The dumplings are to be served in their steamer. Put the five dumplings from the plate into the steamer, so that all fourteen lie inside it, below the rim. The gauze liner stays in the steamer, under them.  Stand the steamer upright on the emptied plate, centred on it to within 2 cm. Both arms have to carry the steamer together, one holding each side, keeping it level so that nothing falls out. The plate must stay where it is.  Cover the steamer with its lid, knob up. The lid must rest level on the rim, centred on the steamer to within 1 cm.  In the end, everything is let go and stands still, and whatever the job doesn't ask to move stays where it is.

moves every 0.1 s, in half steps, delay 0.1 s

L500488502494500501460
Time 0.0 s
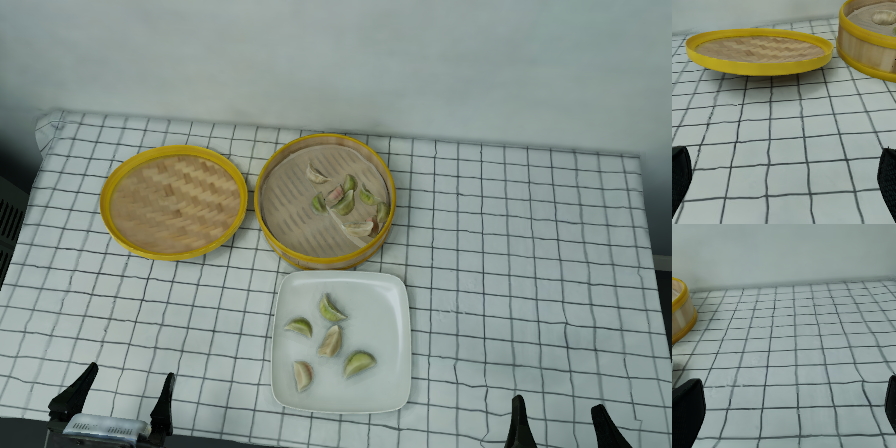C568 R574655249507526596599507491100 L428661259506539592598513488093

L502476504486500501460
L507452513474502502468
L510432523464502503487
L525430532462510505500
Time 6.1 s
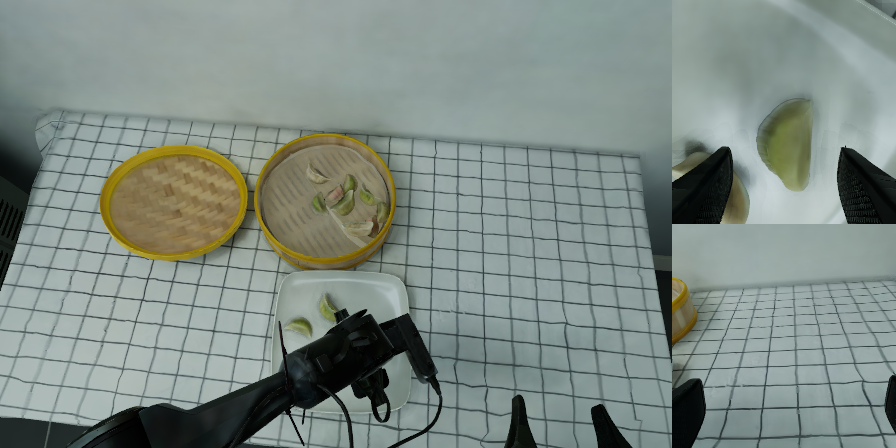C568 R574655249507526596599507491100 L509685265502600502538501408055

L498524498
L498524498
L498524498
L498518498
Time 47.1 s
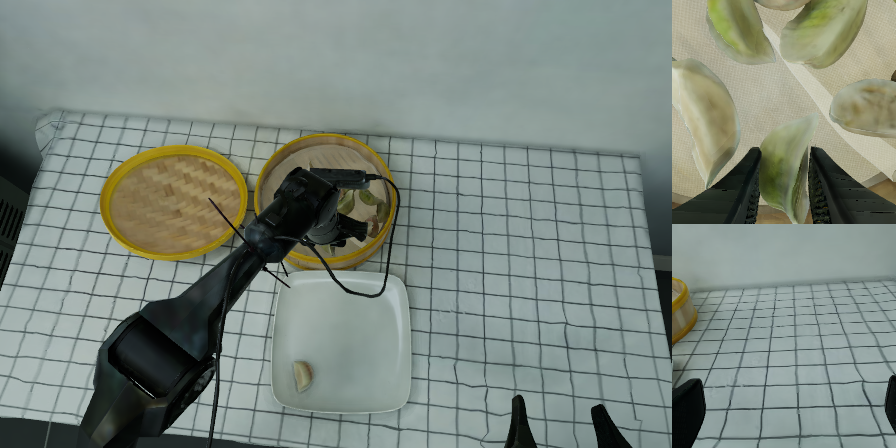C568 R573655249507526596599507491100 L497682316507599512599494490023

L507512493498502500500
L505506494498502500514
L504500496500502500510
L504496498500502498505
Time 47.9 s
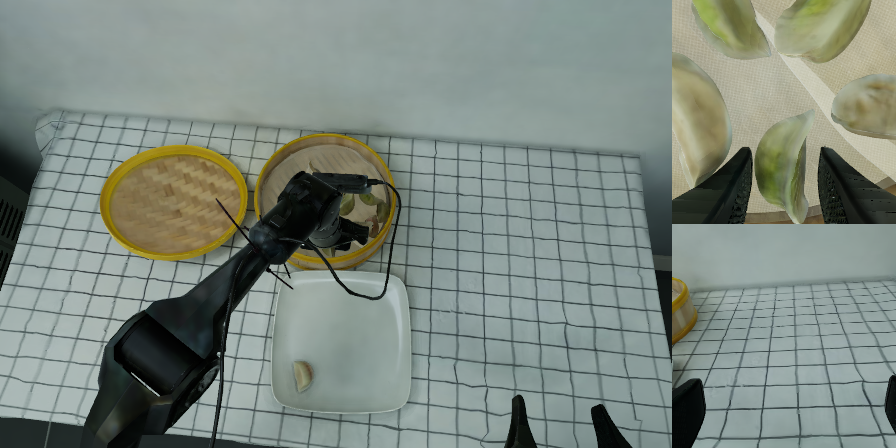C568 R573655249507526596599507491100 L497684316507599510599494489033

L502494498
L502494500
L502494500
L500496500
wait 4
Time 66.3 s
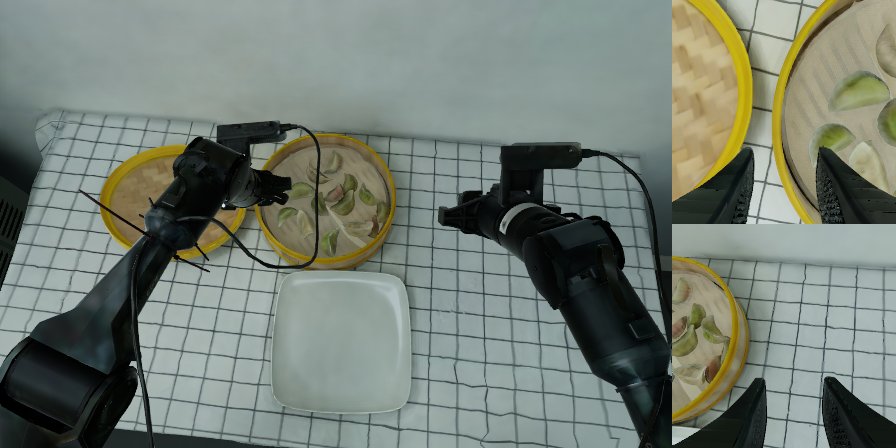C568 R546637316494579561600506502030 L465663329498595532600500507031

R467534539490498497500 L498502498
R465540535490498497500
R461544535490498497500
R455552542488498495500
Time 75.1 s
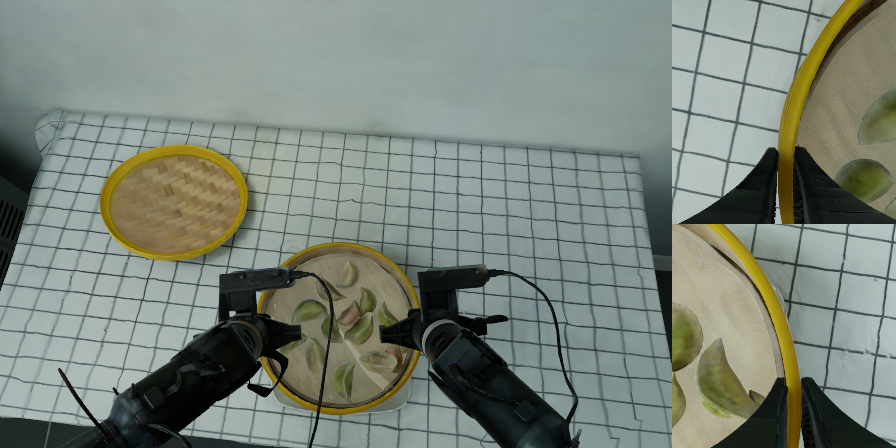C568 R532669279498591541600499506007 L470669274496596529600501508006

R501504492506498501494 L503504492
R501502494506498501494 L503504494
R501502494506498501494 L505502494
R502498498506498501494 L504498498
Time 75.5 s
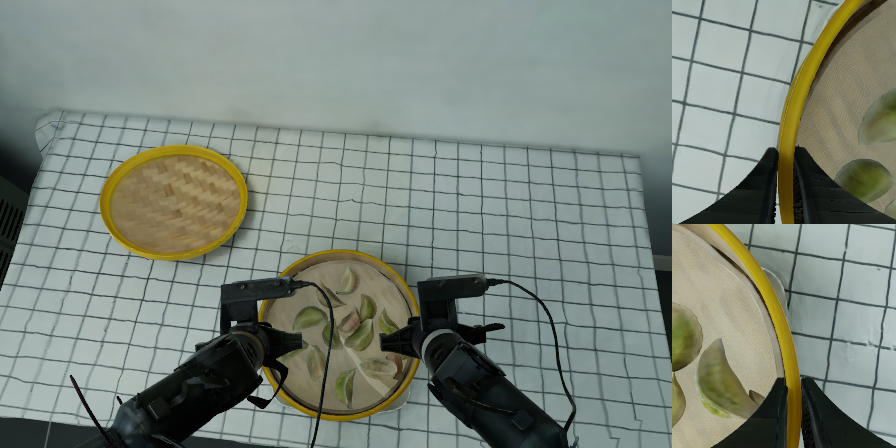C568 R532672277498591541600499506007 L470671272496596529600501509006

R502498500506498501494 L504500500
R502502502 L504504502
R502502502 L504504502
L504502502
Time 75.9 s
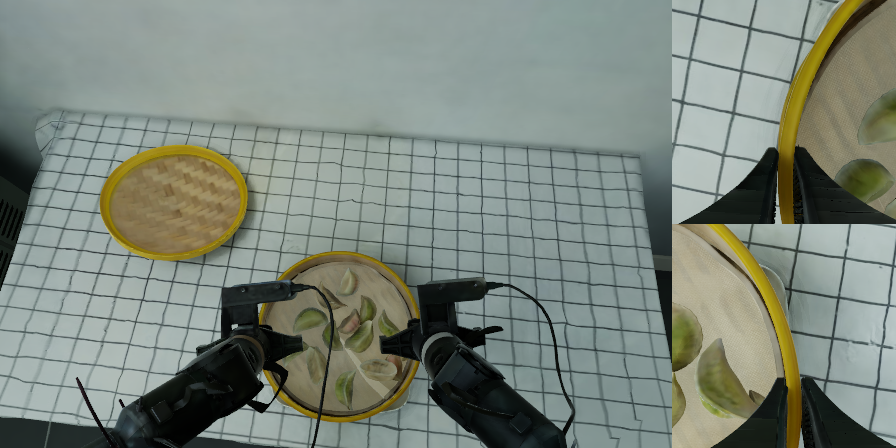C568 R533672277498590543600500506007 L470671272496595530600501509006

L504502502
L504502502
hold
hold
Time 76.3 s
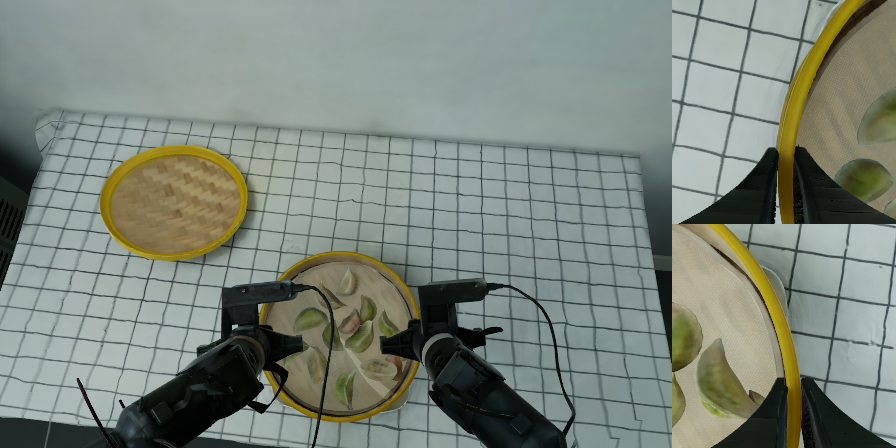C568 R533673277498590543600500506007 L470671272496595531600501508006

hold
hold
hold
hold
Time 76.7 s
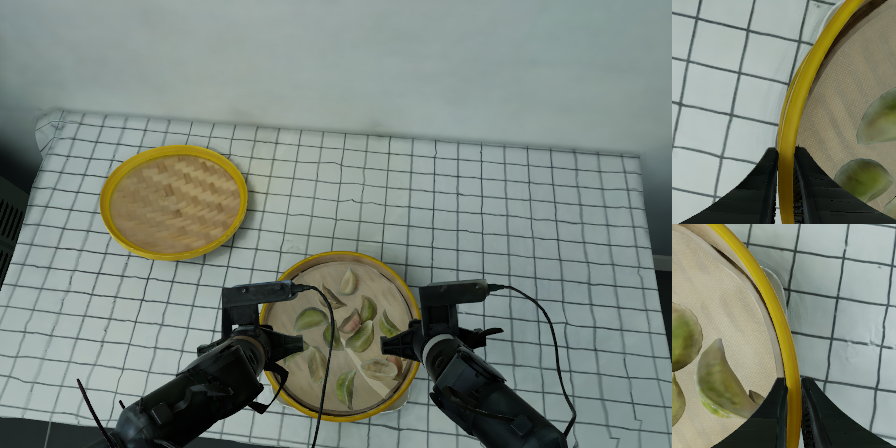C568 R533673277498590544600500506007 L470671272497595531600501508006

R498498500500498500522 L500502500500500500523
R498498500500498500522 L500502500500500500523
R500500500500500500515 L500500500500500500517
R506502495 L494498499
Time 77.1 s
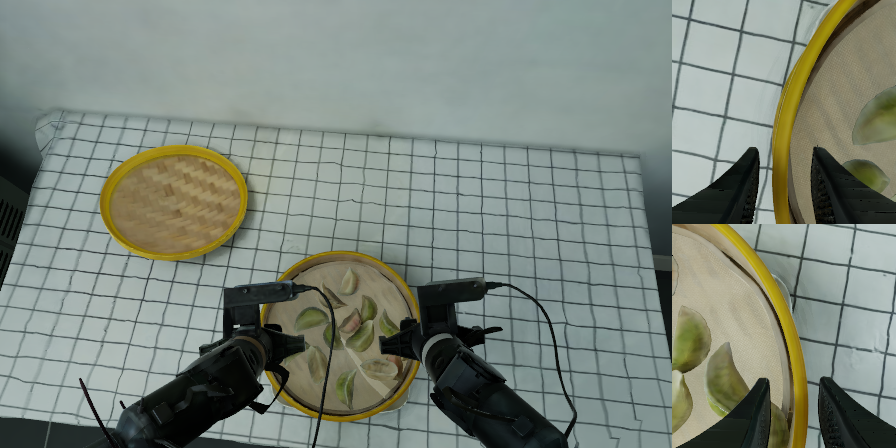C568 R532672278496589545600501508027 L471672273499595532600499508028

R506504495 L494498499
R506504495 L494498499
R506504495 L494498499
R507488487 L495482492
R504470482 L499464488
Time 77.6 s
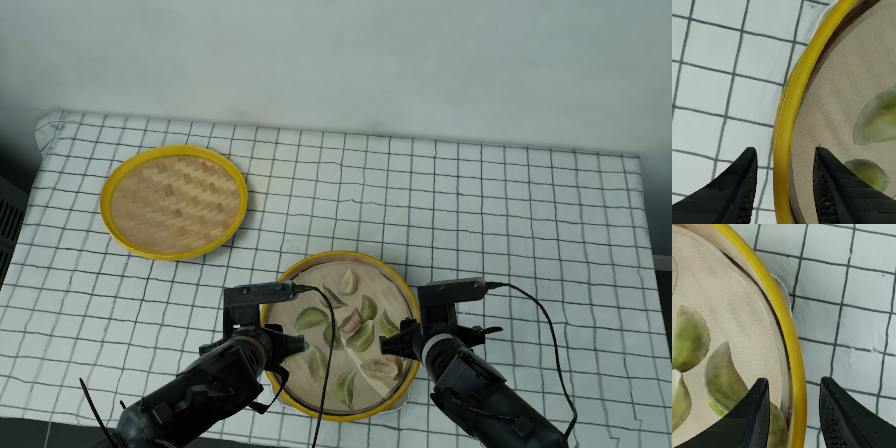C568 R532672278497589545600500508027 L471672272497595531600500508028

R510440473498500500506 L495436486500498498514
R517416466498500500506 L493414489501498492514
R534418475 L470430507501494486508
R549428488 L448456525500490482500
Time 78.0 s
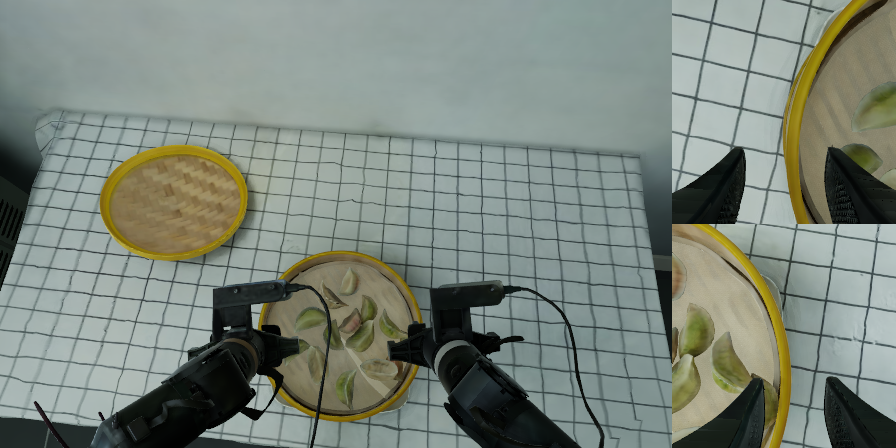C568 R536660274497589545600500506033 L468662271498595531599499510042

R556444497 L441476535500490482500
R542460500 L437488540500490480500
R528474502 L438494544502490480500
R520482502 L436494548502490478500
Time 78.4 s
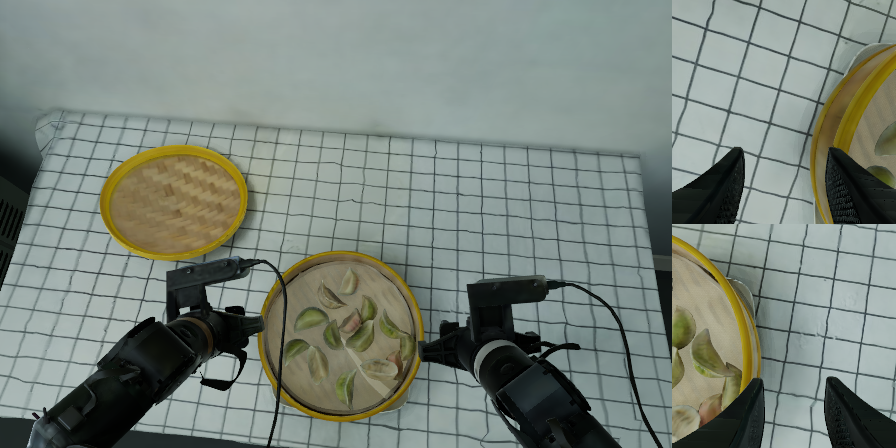C568 R544652274497590544600500506033 L455660278505596529597489520042

R514488503 L455494538504494482500
R506492501 L455492538504494482500
R500494500 L449494543504492482500
R498496500 L436494550504488480500
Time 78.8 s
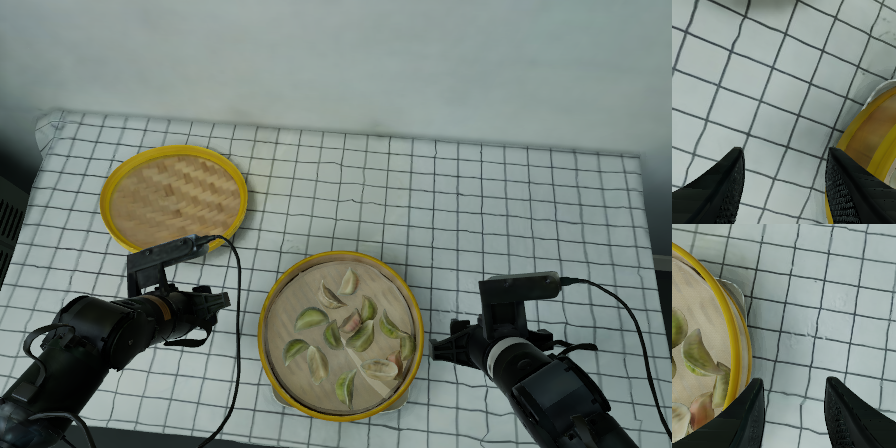C568 R546651274497590544600500506033 L445660283512595529595480526042

R498496502 L455496540505492484500
R498496502 L454494546507492483500
L448490553507490483500
L435490560506488481500
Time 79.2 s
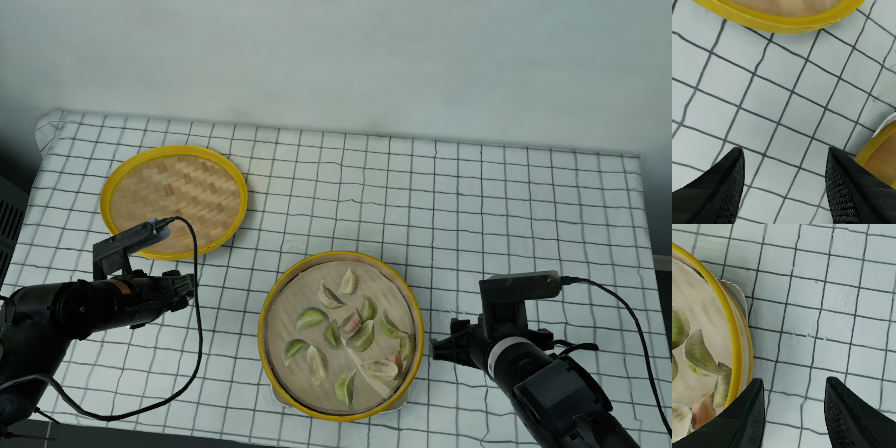C568 R545651274497590544600500507033 L438661288518594529591473531042

L452490546505492486500
L451492542505492484500
L446492545502490482500
L434492554502488480500
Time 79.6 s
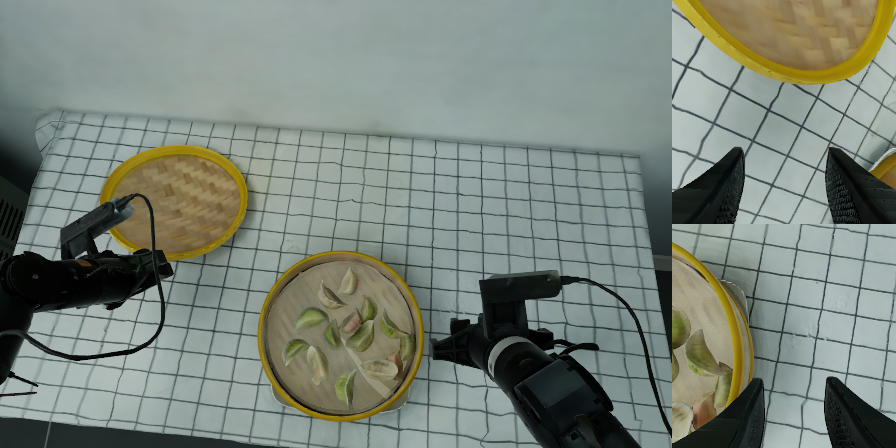C568 R545651274497590544600500507033 L428660295524592531586465537042

L449492543505492486500
L449496543505492486500
L444500545505490484500
L434502552502488480500
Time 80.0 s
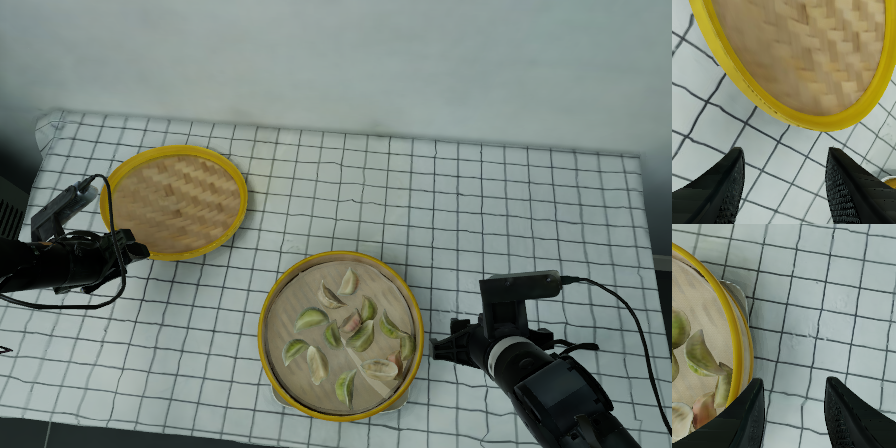C568 R545651274497590544600500507033 L418661302530590533580458542042

L451498540503490486500
L453502538503492486500
L453504538505492486500
L451506538505492486500
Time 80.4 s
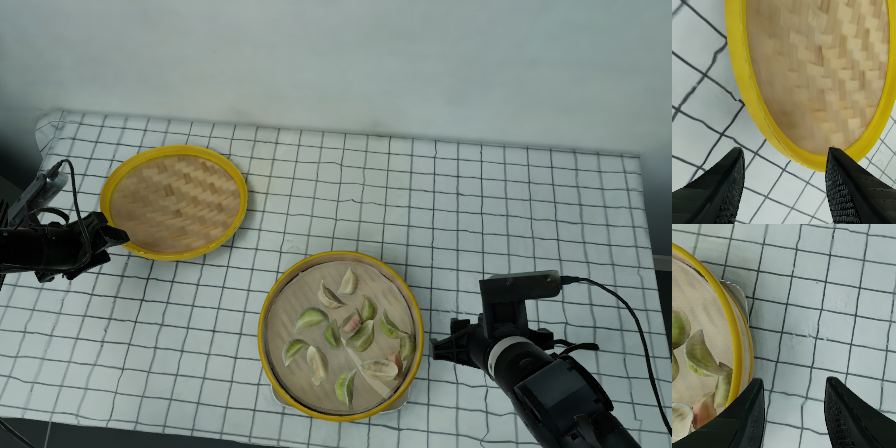C568 R545651274497590544600500507033 L408664309535587535573451548042

L457504534505492488500
L466500529505494490500
L478496522503496492500
L482496520503496494500
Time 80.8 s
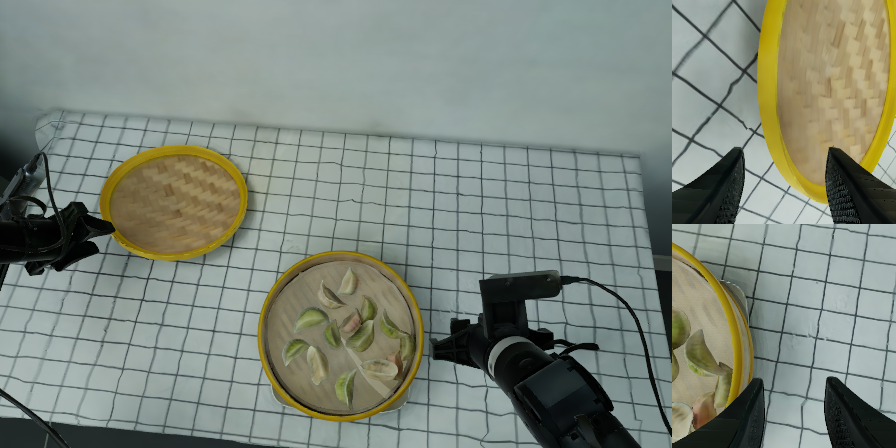C568 R545651274497590544600500507033 L403666312538585536569448550042

L483494517503498494500
L483494517503496494500
L483494517504496496500
L485494517506496495500
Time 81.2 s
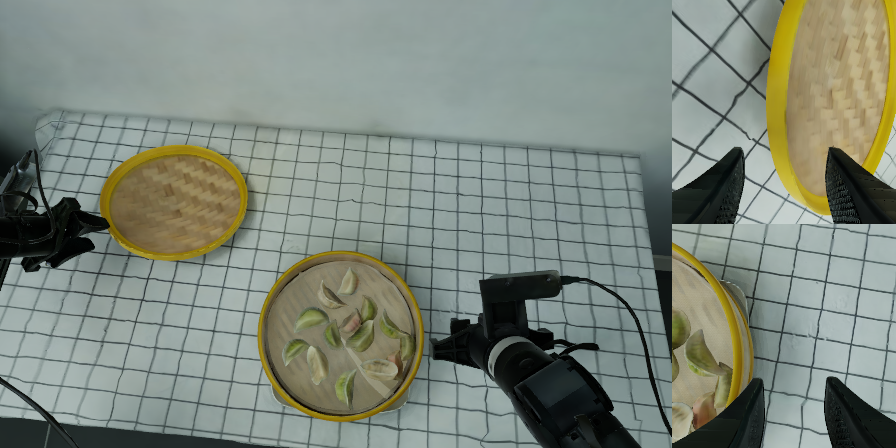C568 R545651274497590544600500507033 L401666314540584536567446551042

L485496517504496496500
L487494515503498494500
L491492513
L495490508
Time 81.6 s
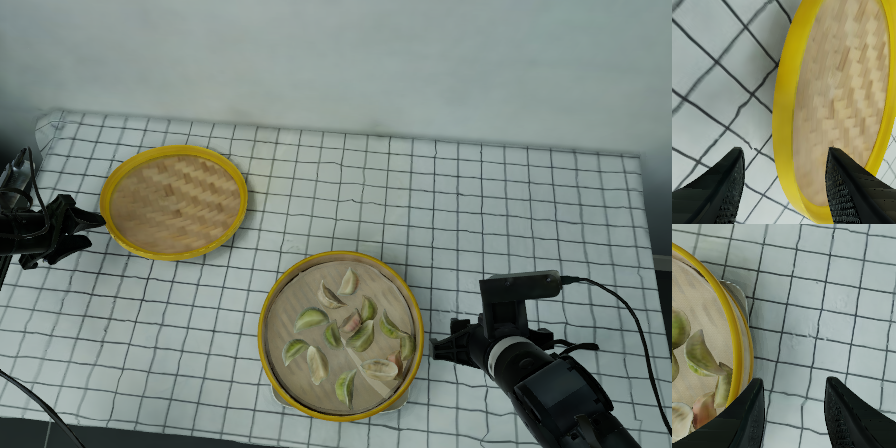C568 R545651274497590544600500507033 L399667315541584537565445552042

L499490508
L499490506
L499490508
L499490508
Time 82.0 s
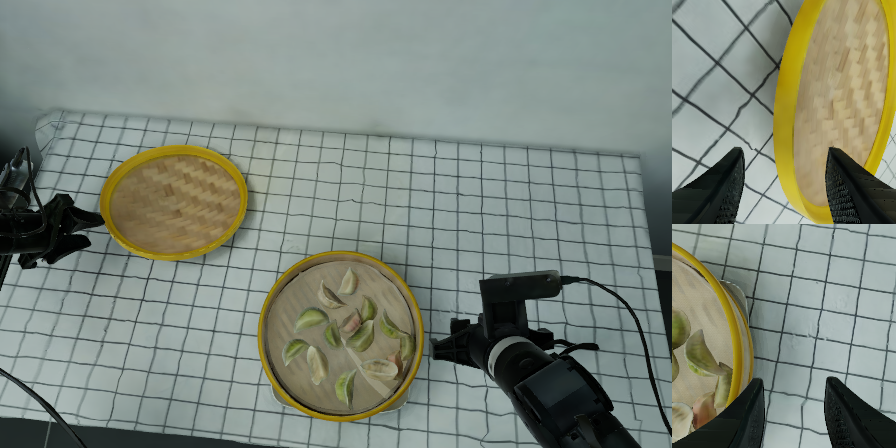C568 R545651274497590544600500507033 L399667316541583537565445552042

L499492506
L500496502
hold
hold
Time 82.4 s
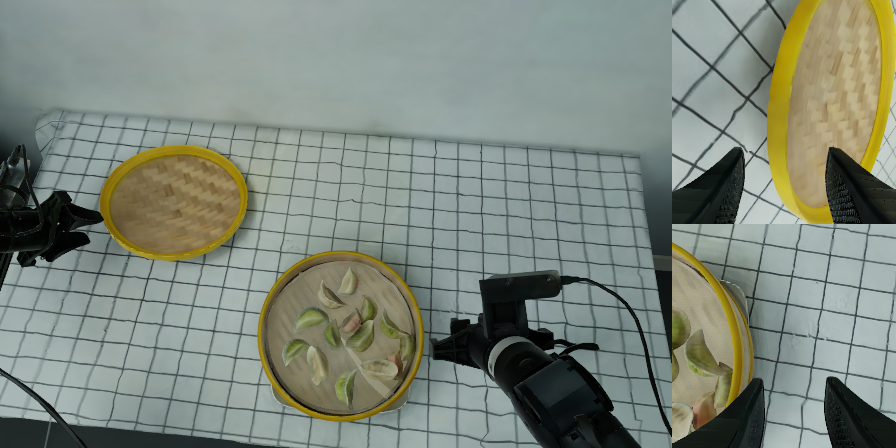C568 R545651274497590544600500507033 L398666316542583538564444552042

hold
L505516508
L511530513502498500500
L514542519
L516544519
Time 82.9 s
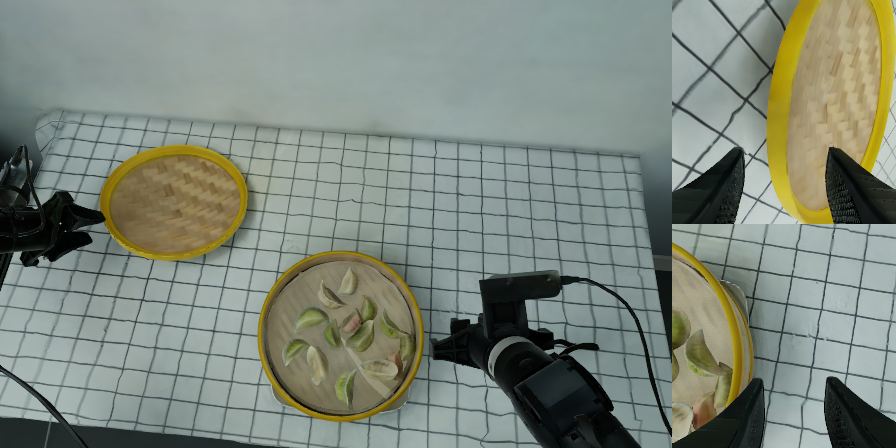C568 R545651274497590544600500507033 L399668318542582539564443551042

L515542517
L515536513
L513530511
L511524507
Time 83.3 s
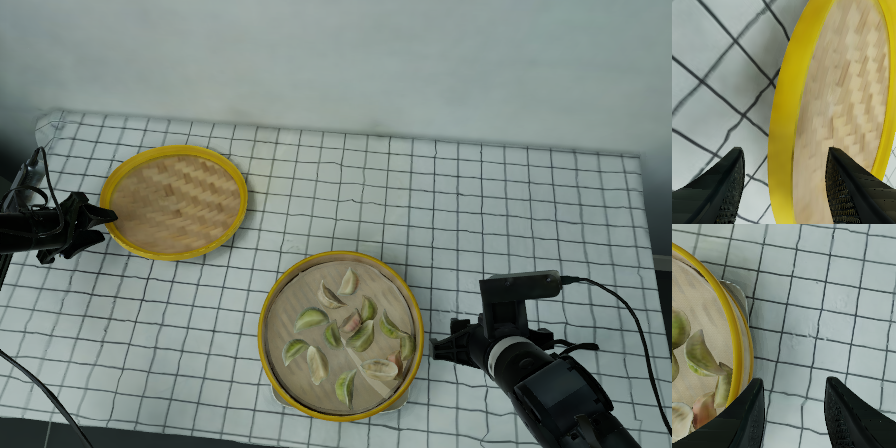C568 R545651274497590544600500507033 L401673320542582540564442551042

L508522505
L508522505
L510524505
L510522505
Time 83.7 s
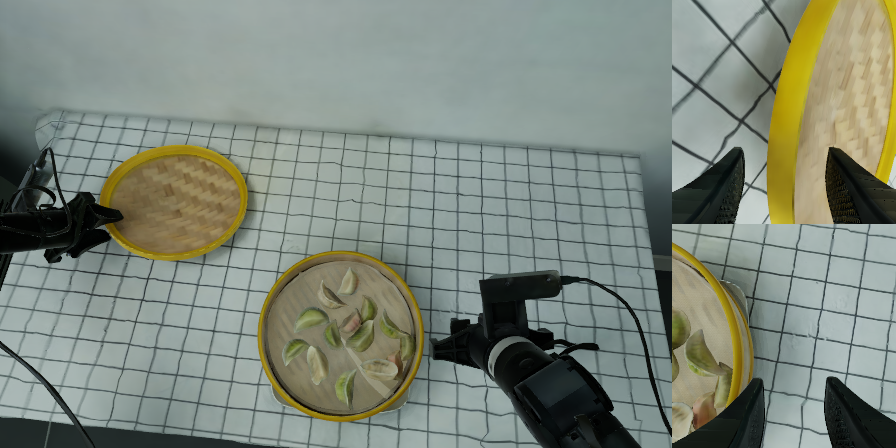C568 R545651274497590544600500507033 L402676321542582540564442551042

L508518501
L506514499
L506510499
L504510498
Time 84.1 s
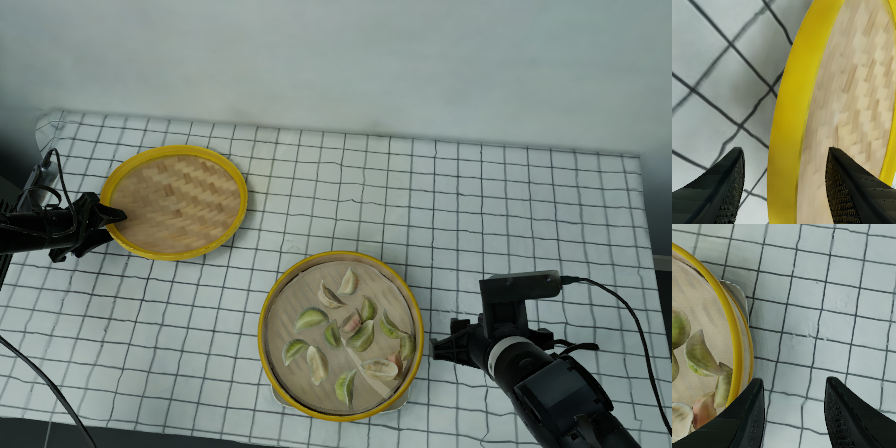C568 R545651274497590544600500507033 L403677322542582540564442551042

L504510498
L504508498
L502504500500500500460
L500502500500500500460
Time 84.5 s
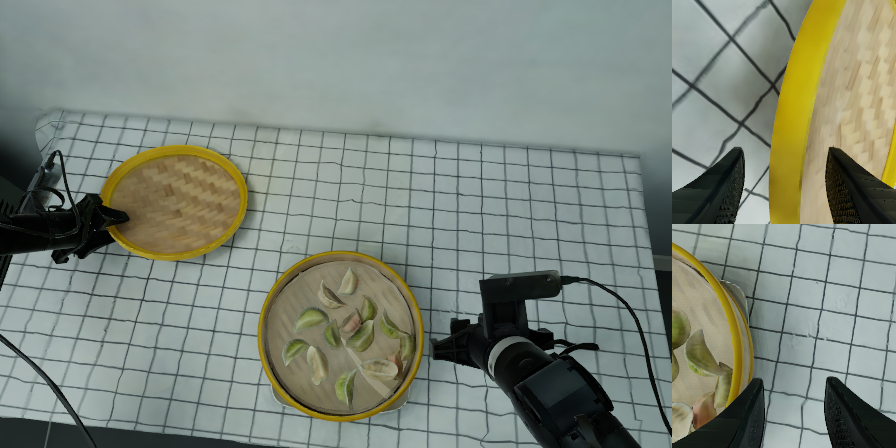C568 R545651274497590544600500507033 L403678321542582539564443552028

L500500500500500500473
L500502500500500500483
L500502498498502500483
L500502498498502500483
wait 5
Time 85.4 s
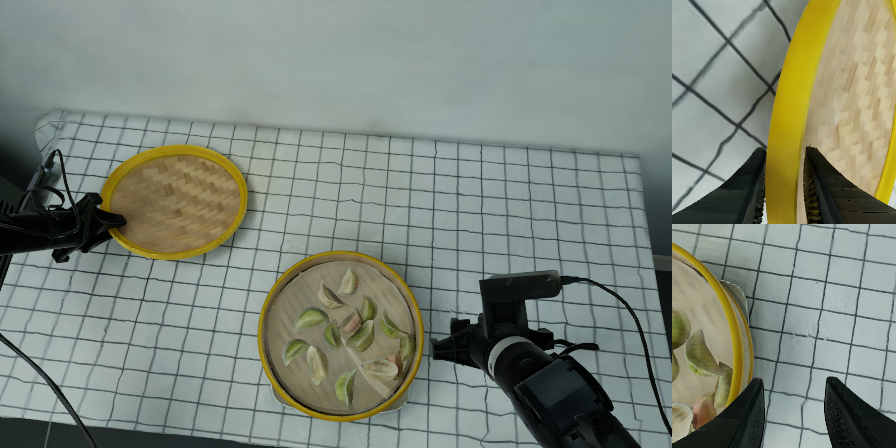C568 R545651274497590544600500507033 L403677322542582540563442551018

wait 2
L500494498
L500486498
L502466498500498498490
L502450498
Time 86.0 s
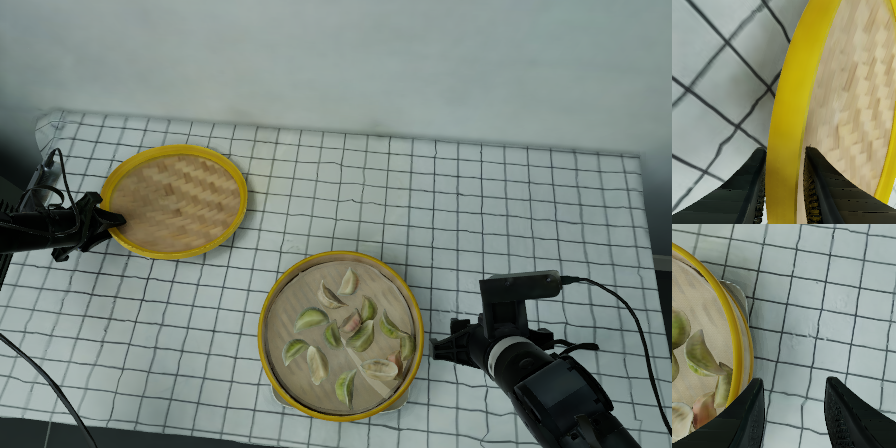C568 R545651274497590544600500507033 L403676322542582539563442552018

L502430498505494490490
L502416500506490481490
L502410498508484471485
L500406500509480465486
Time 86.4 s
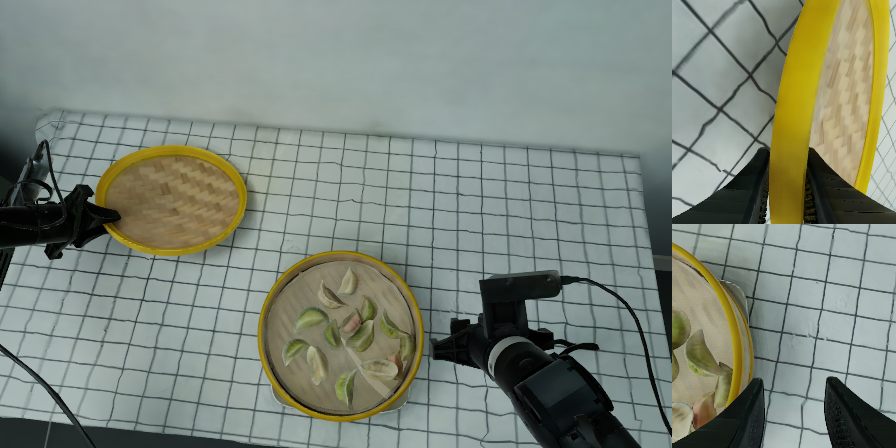C568 R545651274497590544600500507033 L404668321547579540557438554013

L498416502509480469488
L501418508512484473488
L505430514513490483488
L505442514513494489490
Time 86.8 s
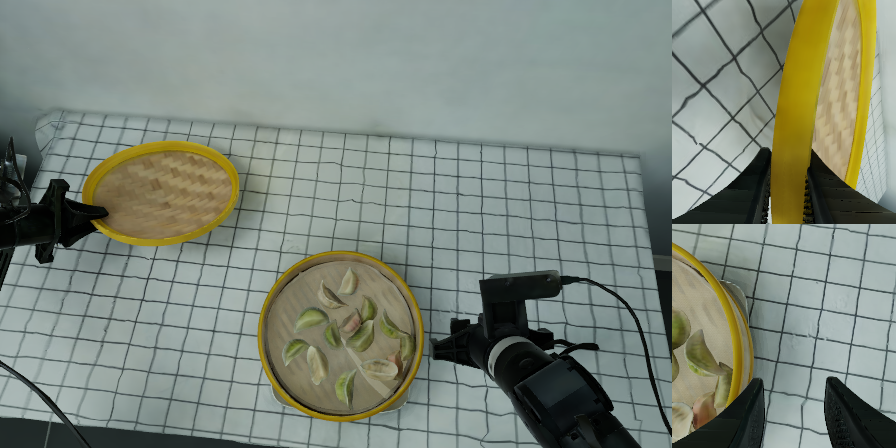C568 R545651274497590544600500507033 L403662320553573543544432559013

L505452512511496493490
L505456512512496495490
L503456512512496495490
L503456512512496495490
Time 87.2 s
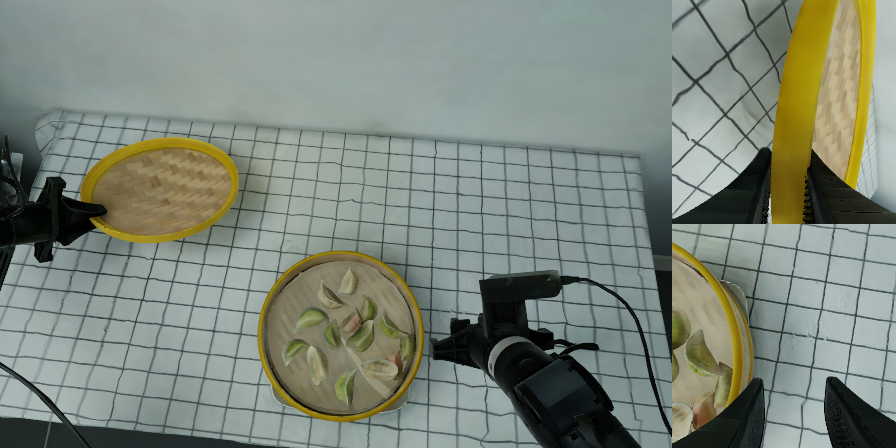C568 R545651274497590544600500507033 L404661321554572544543432559013

L503462510512496495490
L503476506508498497490
L500490502
hold
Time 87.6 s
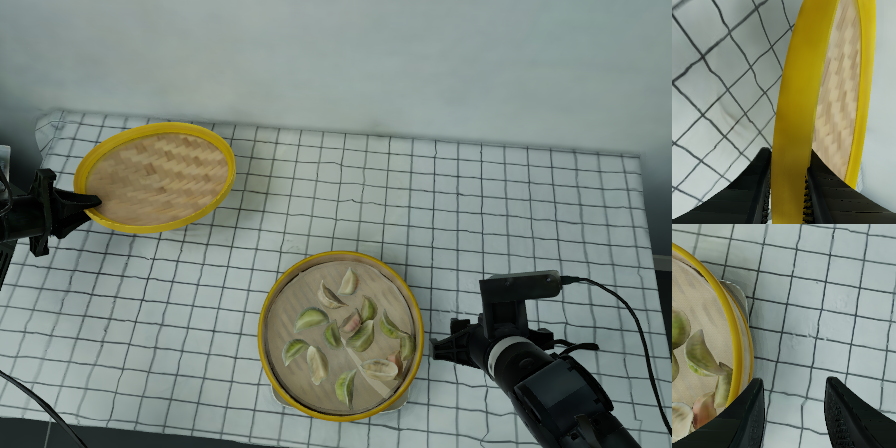C568 R545651274497590544600500507033 L404656322554569549540428557013

hold
hold
R492502501498496502500 L512496501497496494490
R484502501497494506500 L522490502493492489490
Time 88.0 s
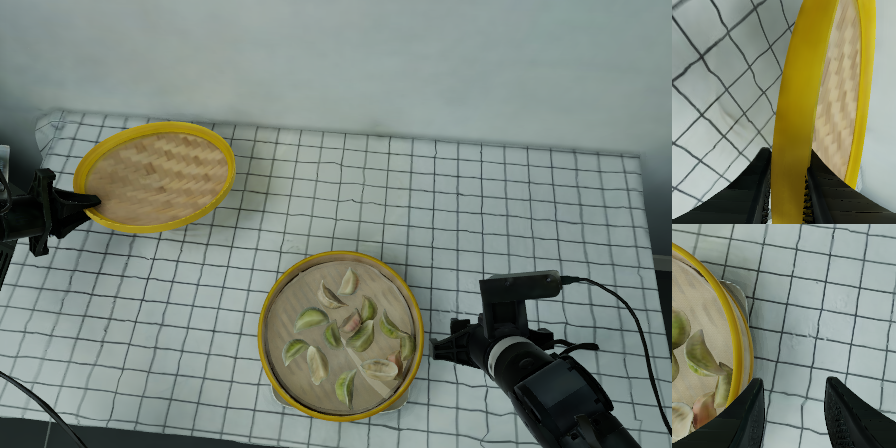C568 R545651274496590544600501507033 L404656322554568549540428556013

R466502505493488511500 L545478504488482479490
R455504508489486515500 L563470505483476469490
R445504511488482519500 L577468505479472462490
R443504511488480521500 L577466505476470460490
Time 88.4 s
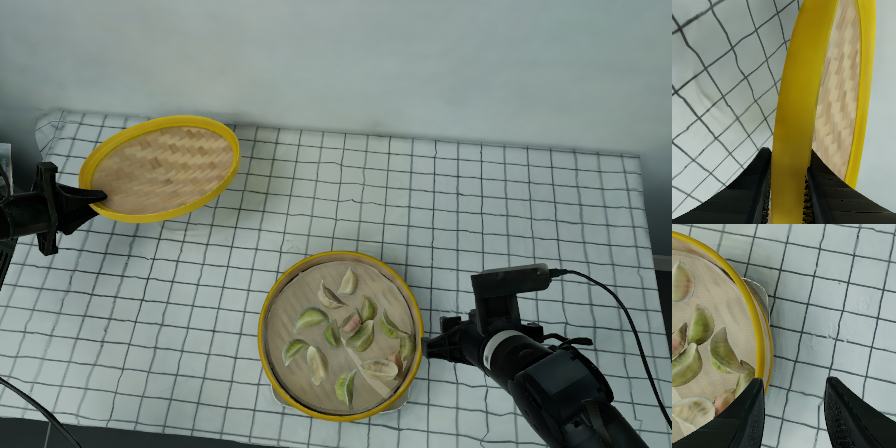C568 R538650275485591539598510514033 L413650323559564550521428566013

R443500513490480523500 L573468504476470460490
R441498515492480523500 L570468502477470462490
R443494519494480523500 L568470500475470462490
R444492521496480522500 L568470498475472462490
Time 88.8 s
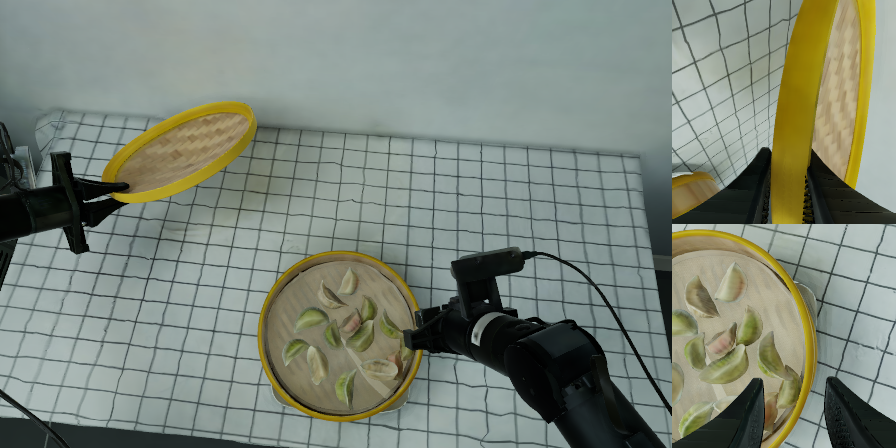C568 R530649277471590534595522523033 L423645323563558552499434575013

R444488525498482524500 L566470496472472460490
R446486525500482524500 L566470494472474460490
R448482527502484526500 L564470492472474460490
R448480531504484526500 L563470491472476460490
